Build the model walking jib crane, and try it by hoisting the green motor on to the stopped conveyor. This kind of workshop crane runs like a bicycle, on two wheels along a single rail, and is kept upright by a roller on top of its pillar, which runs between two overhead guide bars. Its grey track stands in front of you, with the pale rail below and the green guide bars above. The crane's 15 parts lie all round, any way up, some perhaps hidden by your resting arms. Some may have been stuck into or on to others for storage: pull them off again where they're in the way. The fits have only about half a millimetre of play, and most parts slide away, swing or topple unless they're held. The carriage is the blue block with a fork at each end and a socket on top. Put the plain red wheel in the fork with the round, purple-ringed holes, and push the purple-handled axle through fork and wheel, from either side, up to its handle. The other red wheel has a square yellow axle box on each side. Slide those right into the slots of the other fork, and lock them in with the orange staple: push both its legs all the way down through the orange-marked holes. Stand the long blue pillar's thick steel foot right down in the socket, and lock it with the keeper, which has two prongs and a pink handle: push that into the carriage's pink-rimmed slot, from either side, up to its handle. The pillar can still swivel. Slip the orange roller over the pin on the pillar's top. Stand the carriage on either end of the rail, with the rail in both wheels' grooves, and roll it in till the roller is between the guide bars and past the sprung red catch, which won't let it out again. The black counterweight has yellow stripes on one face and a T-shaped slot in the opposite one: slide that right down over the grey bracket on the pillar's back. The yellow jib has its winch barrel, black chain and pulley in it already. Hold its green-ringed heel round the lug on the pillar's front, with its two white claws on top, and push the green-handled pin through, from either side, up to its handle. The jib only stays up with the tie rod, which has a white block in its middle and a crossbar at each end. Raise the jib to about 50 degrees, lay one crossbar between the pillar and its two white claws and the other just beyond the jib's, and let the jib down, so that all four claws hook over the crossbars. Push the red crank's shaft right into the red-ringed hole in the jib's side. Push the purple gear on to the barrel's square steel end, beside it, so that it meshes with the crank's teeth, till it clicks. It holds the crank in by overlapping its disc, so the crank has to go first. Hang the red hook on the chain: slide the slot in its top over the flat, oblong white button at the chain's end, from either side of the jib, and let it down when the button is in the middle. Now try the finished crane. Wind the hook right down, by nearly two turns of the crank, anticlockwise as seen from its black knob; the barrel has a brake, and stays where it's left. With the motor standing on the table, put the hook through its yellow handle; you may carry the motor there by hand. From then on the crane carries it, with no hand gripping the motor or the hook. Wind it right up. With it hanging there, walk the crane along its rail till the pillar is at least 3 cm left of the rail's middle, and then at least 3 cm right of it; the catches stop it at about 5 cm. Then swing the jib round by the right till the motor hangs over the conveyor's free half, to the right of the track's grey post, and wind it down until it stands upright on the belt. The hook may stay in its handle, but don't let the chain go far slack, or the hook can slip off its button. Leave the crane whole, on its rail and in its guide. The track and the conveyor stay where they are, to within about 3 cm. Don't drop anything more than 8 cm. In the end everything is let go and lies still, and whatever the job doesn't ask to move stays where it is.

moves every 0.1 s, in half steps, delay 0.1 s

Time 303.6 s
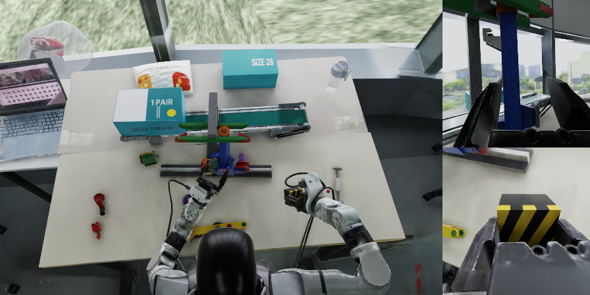C564 R550741325457576550590528535044e582692264 L497719345552455572583504444046e451743273

R433458544541476518490 L506524491491508508500
R437466539536476517490 L506524491491508508500
R434462541539476517490e494562526 L506522491490508510500
R434460541539476517490e489562530 L505522489491508511500
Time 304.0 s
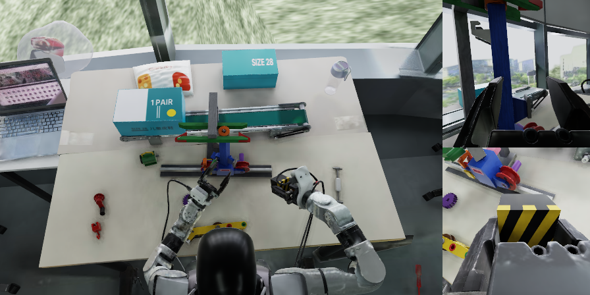C564 R539735333442558558580527553044e582700267 L499721343558459570579507439046e449742272

R437462539539476514490 L505522489491508511500
R438458541542476515490 L506524491490508510500
R437460539540476516490 L504522492490508510500
R437458539540476516490 L504524492490508510500
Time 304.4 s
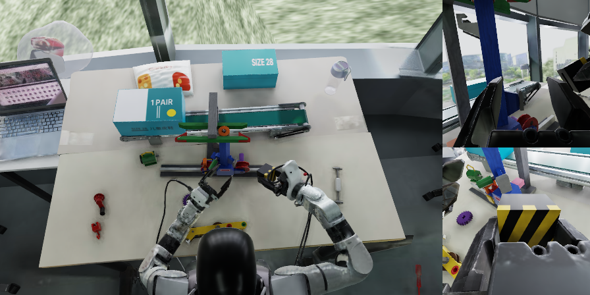C564 R527730340429539559569522569044e579710273 L500723340565465568574510434046e446741271

R434456538540476516490 L503524491491508511500
R436458534540476516490 L504524492490508510500
R454468522530484511490 L501520494492506506500
R462472519526486509490 L501518497492504506500
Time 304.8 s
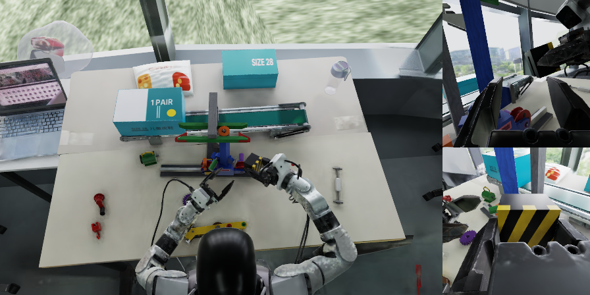C564 R517725346419521555558513580044e574717280 L502725338571471565570511429046e444740271

R461470517526484509490 L498518497495502506500
R456468518525484512490 L499518498493502507500
R463472513523486508490 L497516499493502505500
R475476505516490506490 L496516501493502505500
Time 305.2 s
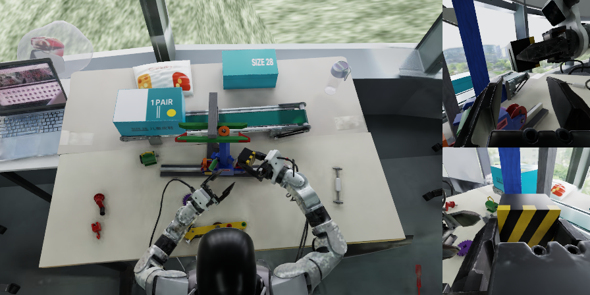C564 R512723350415511551552507585044e569720284 L503727337573474563567512427046e443740271

R478482503515492504490 L496514501495500503500
R477486502513492505490 L496514501495500503500
R472488502515490507490 L497514499493500505500
R474488501516490506490 L497514499493502505500
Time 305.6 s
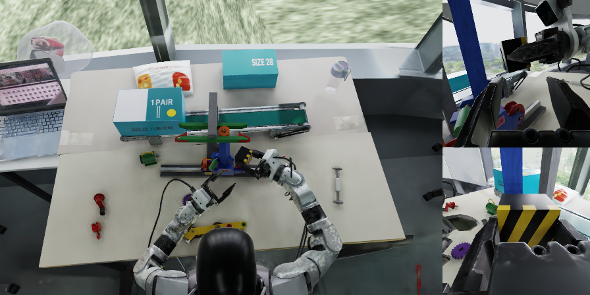C564 R510724352413507549550504587044e566722286 L503728337575476562566512426046e443740271

R474488501516490506490 L497514499493502505500
R475488503516490506490 L496514501495500503500
R476482500513492505490 L494512502
R482480498509494503490 L494510502
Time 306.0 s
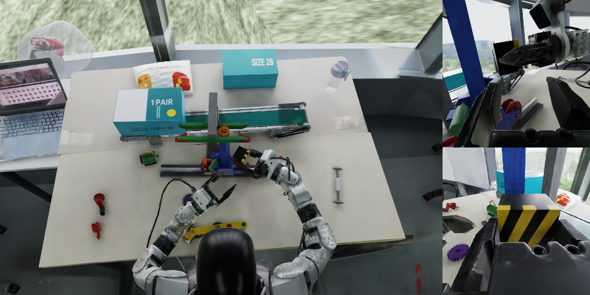C564 R508725353412503547548501588044e564723287 L504728336576478561564512424046e442739271

R484480494508494502490 L495510503
R484480494507494503490 L495510503
R484480494507494503490 L492510503
R484480494507494503490 L492508503
R484480494507494503490 L493508505
R484480494507494503490 L493510505
R487484495507496503490 L493510505
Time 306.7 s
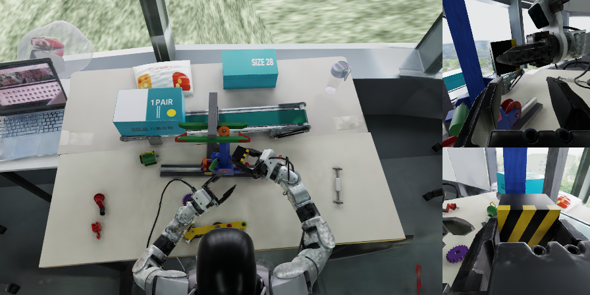C564 R508724353412503547547500588044e563723287 L504728336576478561564512424046e442739271

R489488495506498501490 L493510505
R493492497 L493510505
R496494501 L493510505
R498496501 L493508505
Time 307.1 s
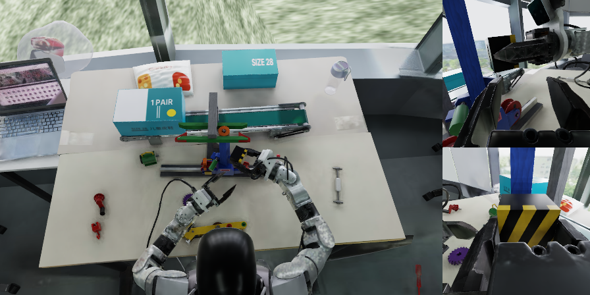C564 R506723352411502545545499589044e563723288 L504729336576478561564512424046e442739271

R498496501 L495504503
R497496499 L497502502
L497502499
R498496501 L497502499
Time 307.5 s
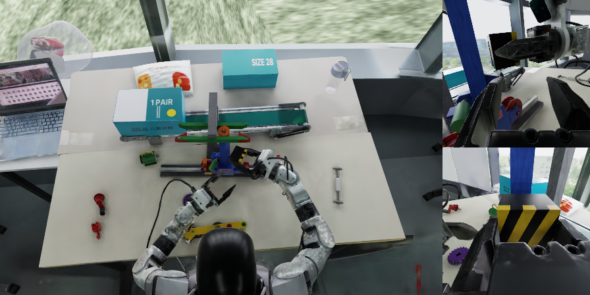C564 R506723352411502545545499589044e563723288 L503729336576479562564512424046e442739270

R497496499
hold
R497496499
R497496499
R497496499
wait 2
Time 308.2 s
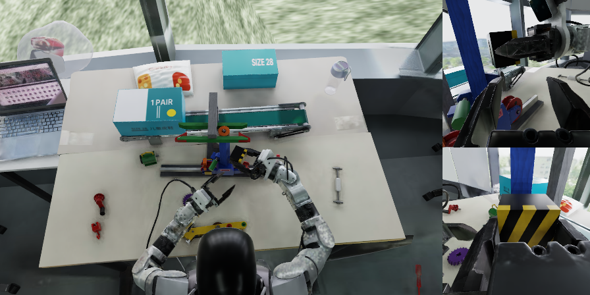C564 R506723352411501545545498589044e563724288 L503730336576479562565512425046e442739270

hold
R497504499501498502490
R497508499499496503490
R500510500
R503506501
hold
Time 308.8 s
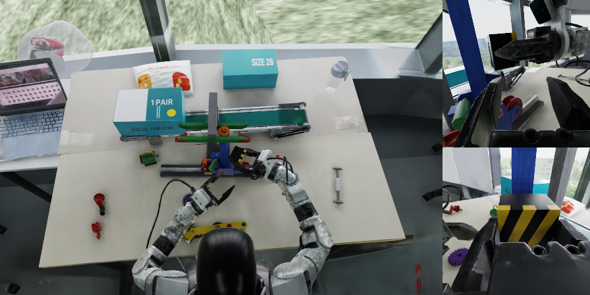C564 R506724352410500544544499590044e562724288 L503730336576479562565512425046e442739270

hold
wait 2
R500506500
R500508500499500498490
R500508500
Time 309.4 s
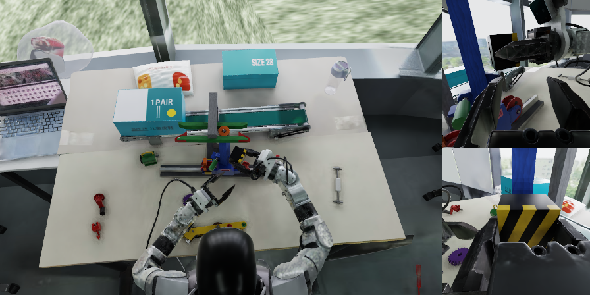C564 R506724352410500544544499590044e562724288 L503730336576479562565512425046e442739270

R500510500
R500510500
R499510498
R501514497
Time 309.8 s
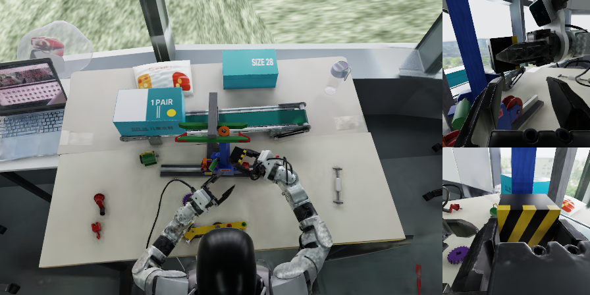C564 R506725352410500544544499590044e562724288 L503730336576479562565512425046e442739270

R502520499
R502518499
R502520499
R501522497
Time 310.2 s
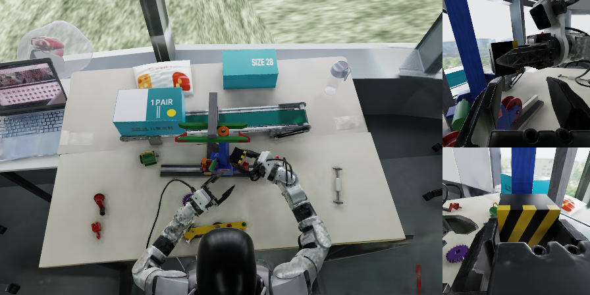C564 R506726352410500544544498590044e561725288 L503730336576479562565512425046e442739270

R501518497
R502518499
R500520500
R500520500
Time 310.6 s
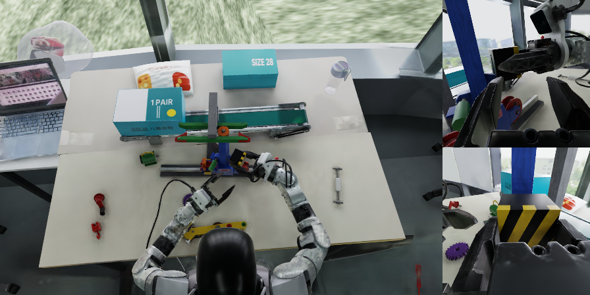C564 R506729352410500544544498590044e561726288 L503730336576479562565512425046e442739270

R501520497
R501522497
R501520497
R501520497
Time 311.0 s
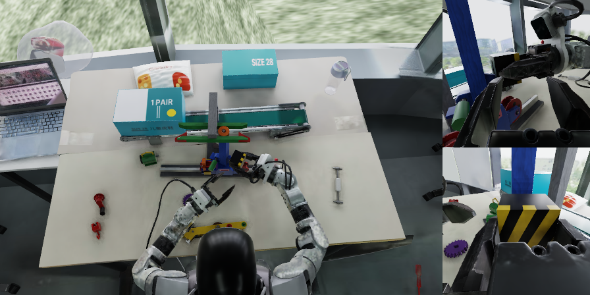C564 R506731352410500544544499590044e560727287 L503730336576479562565512425046e442739270

R502522499
R501520497
R501520497
R501522497
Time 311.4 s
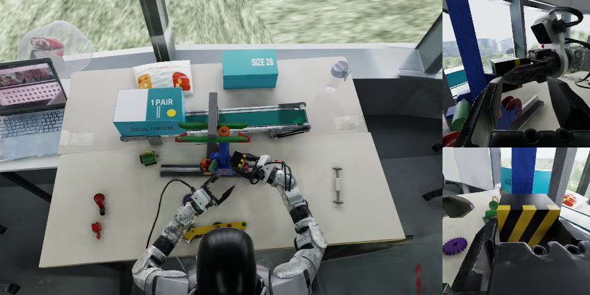C564 R506733352410500544544498590044e559728287 L503730336576479562565512425046e442739270

R501520497
R501514497
R499510498
R499510498
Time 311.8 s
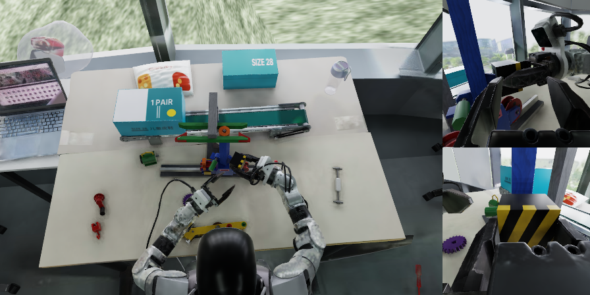C564 R506734352410500544544498590044e559728287 L503730336576479562565512425046e442739270

R498510497
R498508497
R498508497
R498506497
R498506497
R498506497
R501506497
R501506497
R499506498
R499506498
R499506498
R499504498
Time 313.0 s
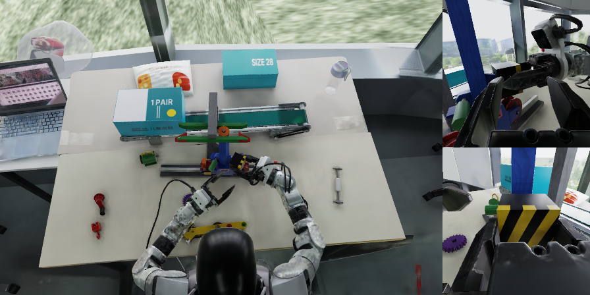C564 R506735352410500544544499590044e558728287 L503730336576479562565512425046e442739270

R499504498
R501504497
R501504497
R499504498
R499504498
R501504497
R499504498
R499504498
R499504498
R501504497
R499504498
R499504498
hold
R502504499
R502504499
R500504500499500498516
R500504500499500498516
R502504499499500498514
R500504500
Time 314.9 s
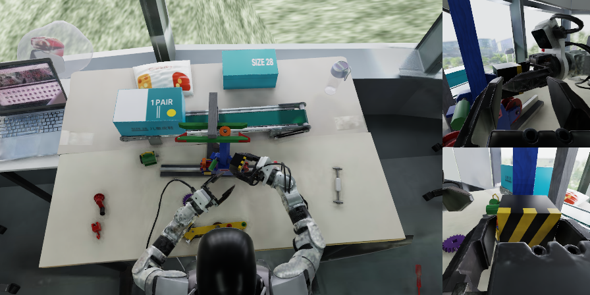C564 R506735352410500544544498590059e558728287 L503730336576479562565512425046e442739270

R500504500
R502504499
R502504499
R500504500
R500506500
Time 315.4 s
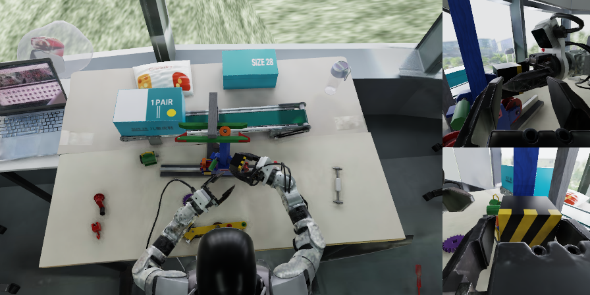C564 R506735352410500544544498590059e558728287 L503730336576479562565512425046e442739270

R502506499
R502506499
R500506500
R502506499
R502506499
R502506499
R503508501
R503508501
R503508501
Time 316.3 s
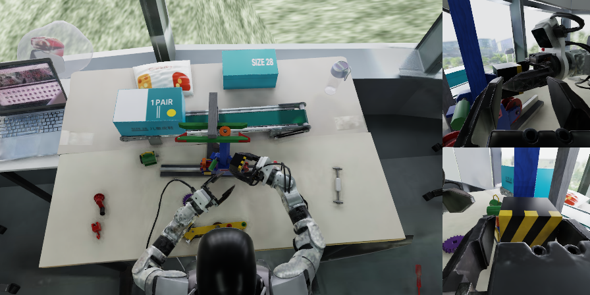C564 R506735352410500544544498590059e559728287 L503730336576479562565512425046e442739270

R502506499
R502506499
R502506499
R502506499
R500506500
R500506500
R500506500
R500504500
R500504500
R500504500
R502504499
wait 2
R500504500
R525504487 L496496505500498500500
R551504475 L494494509499494498500
R561498465486500512500 L492490513498490497500
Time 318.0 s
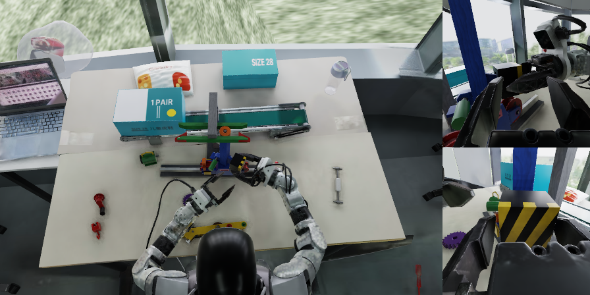C564 R508736351410502544544498590059e560728286 L503730337575479563565511425046e442739270

R558486465477500523500 L491484516499488496500
R538486474468502532500 L491484516499486496500
R522484482467502533500 L493484517499486496500
R511486488465502534500 L494482516499486496500
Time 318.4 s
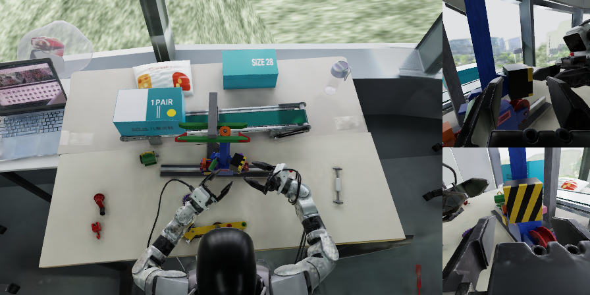C564 R517736345410499544544516589059e566728279 L501728339570479569571509430046e442739270

R512490489464502532500 L493482517499486496500
R510492490464504532500 L491482516501486494500
R513492491463504531500 L493482515501486494500
R512492489463504531500 L493482515501486494500
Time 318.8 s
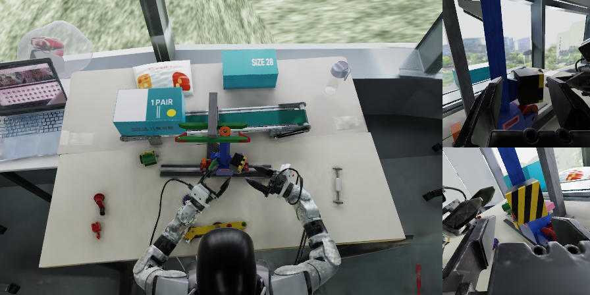C564 R518735342412492546539542582059e568729276 L499726342563478575577506437046e443740271

R513492491464504532500 L493482515501486497500
R510492490464504532500 L491482516501486497500
R513492491466504531500 L494482516501488494500
R512492489463502531500 L494482516501488494500
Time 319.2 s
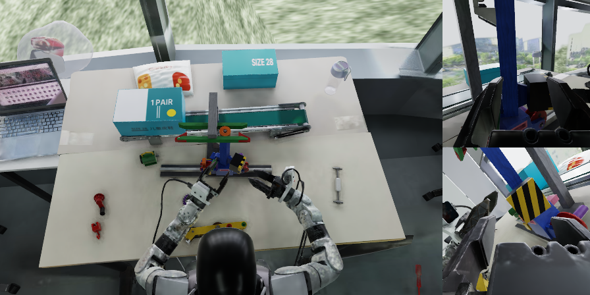C564 R519735340414487550531565570059e569729273 L497724345556477580583504444046e444740271

R513492491463502531500 L491482516501486494500
R512492489464502532500 L492484520501486497500
R512494489466502531500 L498480521501488497500
R510494493476502522500e490518482 L501486516501492497500
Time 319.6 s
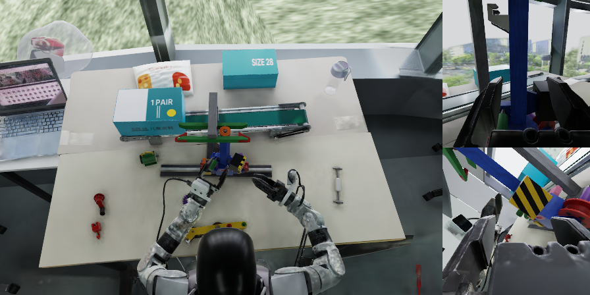C564 R520734338417484554518583553059e569730271 L496721348548476584587502451046e445740273

R508494494479502519478e487520485 L503492515
R511496495481502515478 L505494514
R513498494479502515489 L505494518500496500500
R507496495483502514500 L505496514
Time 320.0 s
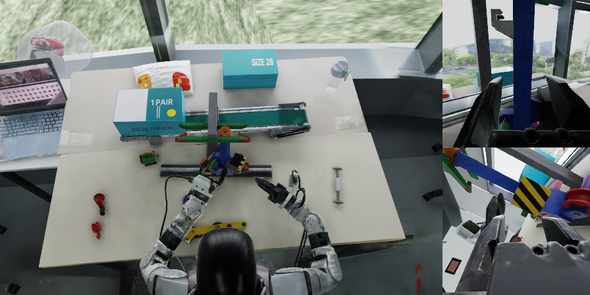C564 R521734337420483557509591540038e567733268 L496720351545475586588501453046e447740275

R508496494481502518500e481520486 L506496513
R507496493478502520500e477526484 L507494514
R512496492478502520500 L509494513
R511498495486502512500 L506498508
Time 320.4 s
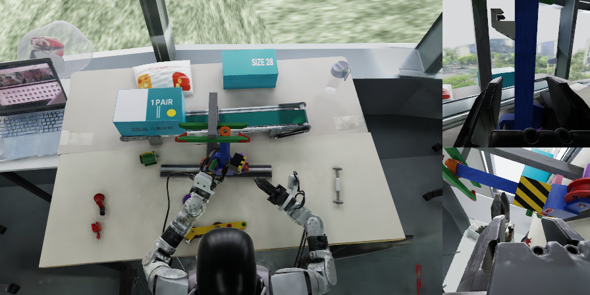C564 R522733336422481560501595531038e565735267 L497719353544475586589501454046e448740277

R505498497493500507500 L503498505
R503500498 L504496502
R503500498 L504496502
R504500499 L504496502
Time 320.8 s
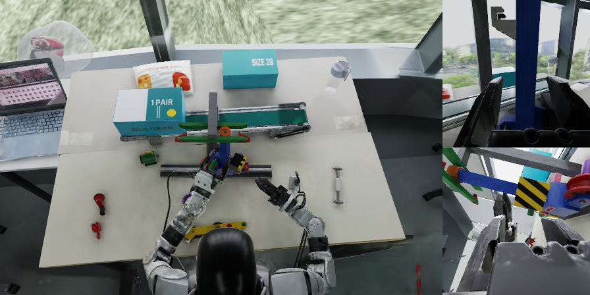C564 R522733335422481560498596527038e565735266 L497719354544476586589501455046e449740277

R504500499 L503496501
R504500499 L503496501
R504500499 L503496501
R504500499 L503496501
R504500499 L503496501
R504500499 L503496501
R504500499
R504500499
hold
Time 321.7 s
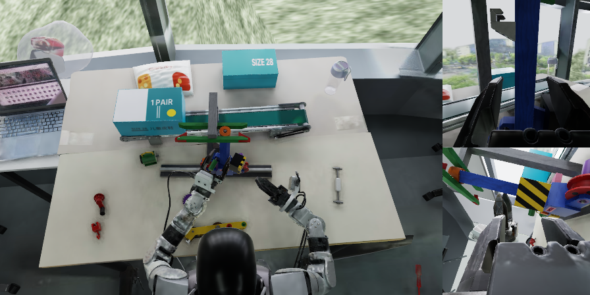C564 R522732335423481561497596526038e565735266 L497719354544475586589501455046e449740278

hold
hold
L506498513
L512496521502502499500
L510498522
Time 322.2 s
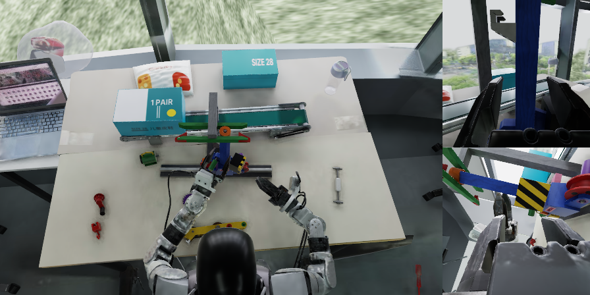C564 R523733335423481561497596526038e565735266 L498718355544475586589501455046e450739278

L507498517
L506496515
L507496514
L506496515
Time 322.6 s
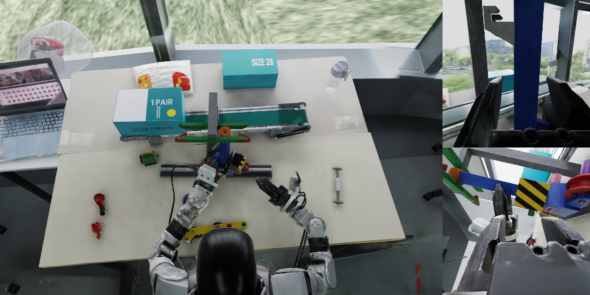C564 R523733335423481561497596526038e565735266 L500718358545475586589501454046e452739281

L505496514
L504496509
L503496508
L502496503502500499460
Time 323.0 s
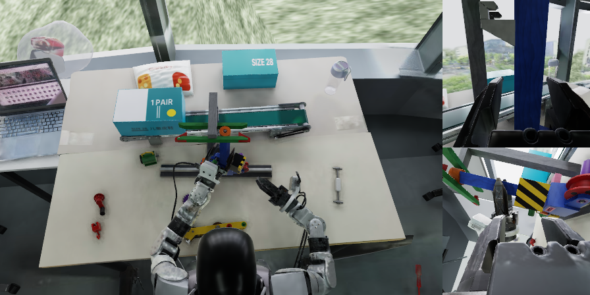C564 R523733335423481561497596526038e565735266 L501717361545475586589501454046e454738283

L501496502502500499460
L500496500502500499469
L502498499502502499478
L502498499502502499477
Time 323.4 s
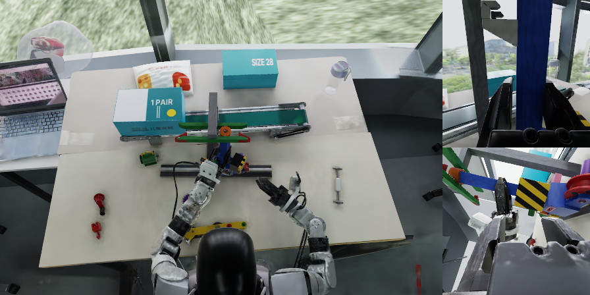C564 R523733335423481561497596526038e565735266 L501717361544475586589501454024e454738284

L502498499500502500477
hold
hold
hold
hold
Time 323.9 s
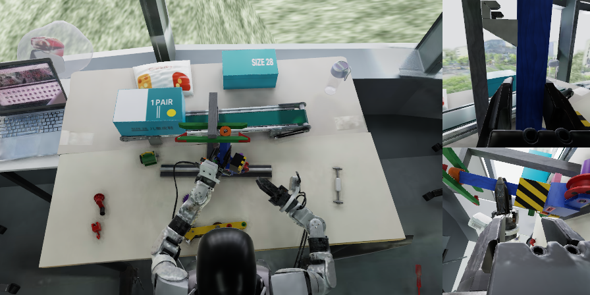C564 R523733335423481561497597526038e565735266 L501717361545475586589501454024e454738284

hold
hold
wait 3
L494498502502486499490
L485498503501474497490
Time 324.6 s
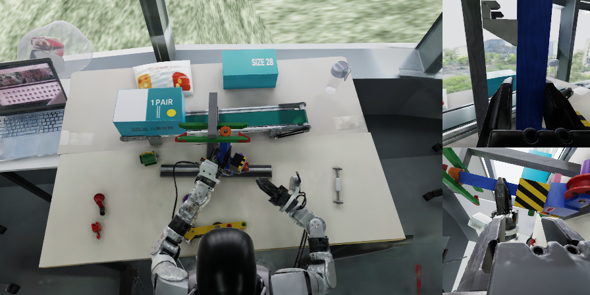C564 R523733335423481561497597526038e565735266 L501717361544475586589501454024e454738284

L481498504502464499490
L480498502502462499490
L477498502500460500490
L475498503500460500490
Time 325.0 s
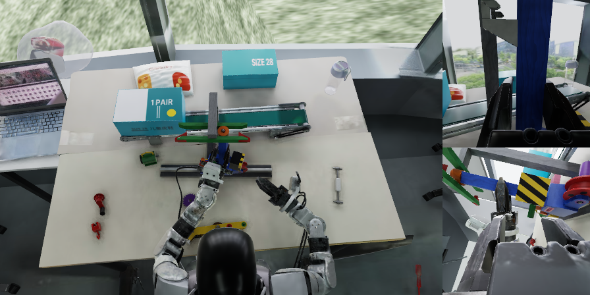C564 R523733335423481561497597526038e565735266 L498717361525475594597501474024e457739283

L474498501502460499490
L474498501502460499490
L474498501502460499490
L477498502503460501490
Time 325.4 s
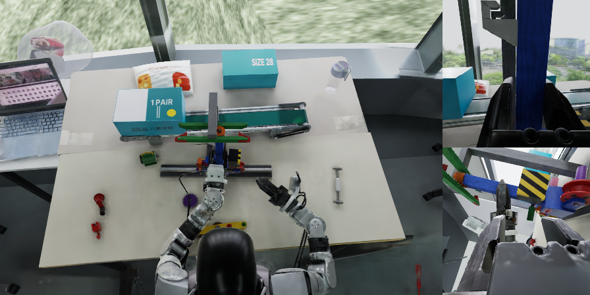C564 R523733335423481561497597526038e565735266 L494717362506475597600500494024e461740283

L478498500503462501490
L478498500501460502490
L477498499501460502490
L477498499501460502490
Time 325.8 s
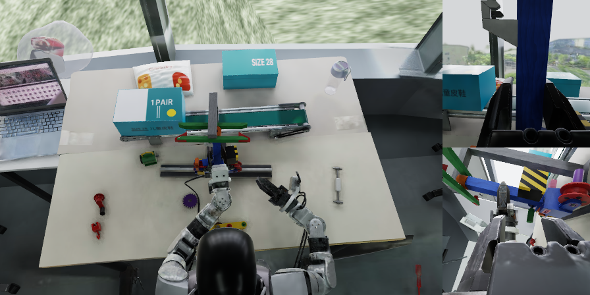C564 R523733335423481561497597526038e565735266 L490717361481475595598500520024e467740284

L477498499501460502490
L479498498501462502490
L481496496501462502490
L482496498501462502490
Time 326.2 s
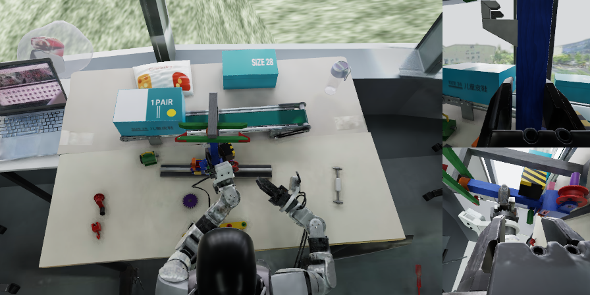C564 R523733335423481561497597526038e565735266 L486717361462475589592500540024e472738286

L483496497501462502490
L483496497504464502490
L491496497504478502490
L499496498502490503490
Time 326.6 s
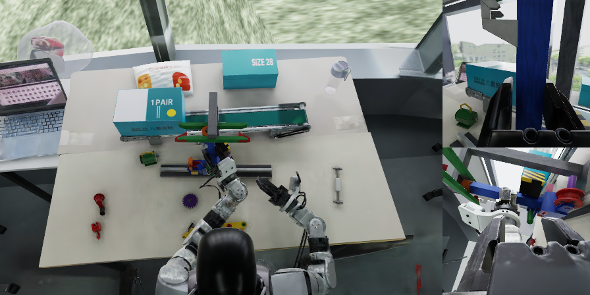C564 R523733335423481561497597526038e565735266 L482717360441475577579500561024e478734289

L506494498
L509494499
L509494499
L509494499
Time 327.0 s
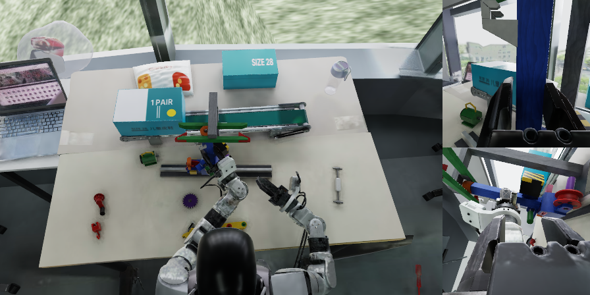C564 R523733335423481561497597526038e565735266 L481717360440475576578500562024e479733289

L509494499
L509494499
L509494499
L509494499
L509494499502502503524
L509496499502502503524
L509496499503502501519
L506502498
L506502498
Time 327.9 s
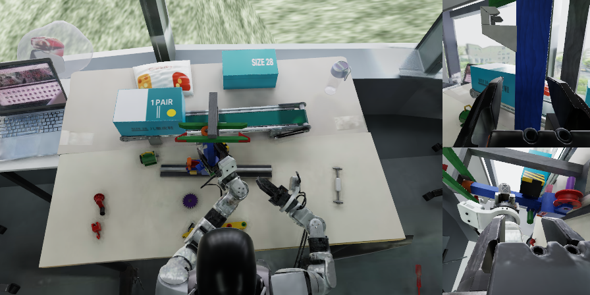C564 R523733335423481561497597526038e565735266 L482716361441474576579500561046e479733289

L505504497
L503504498
L503504498
L503504498
L505504497
L503504498
L503504498
L503504498
L503504498
L503504498
L503504498
L503504498
hold
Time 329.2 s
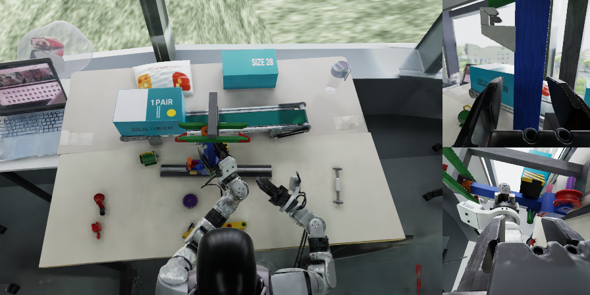C564 R523733335423481561497597526038e565735266 L482716360441474576579499561046e479733289

hold
hold
hold
L503498501501516502516
L506496501501532502516
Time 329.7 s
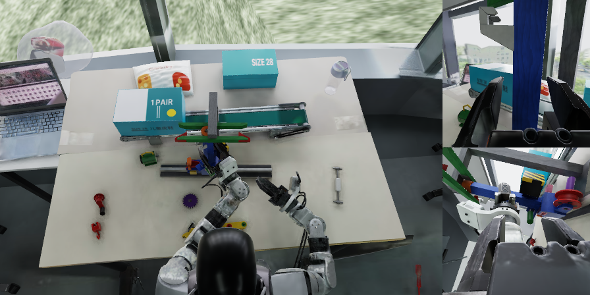C564 R523733335423481561497597526038e565735266 L483717360442474577580500560050e478734289

L507488500502544499509
L510486500502548499500
L512486499502548499500
L512488499502548499500
